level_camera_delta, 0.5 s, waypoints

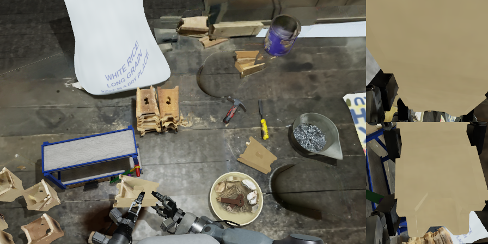R -128 1224 252, -84 -7 54, 26 -92 29, 67. L -153 1217 252, 31 37 87, 25 -92 30, 72. Camera 1494, 1 90 43, 100 -1 0

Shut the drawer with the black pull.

R500501500500500499513 L501500501500501500478
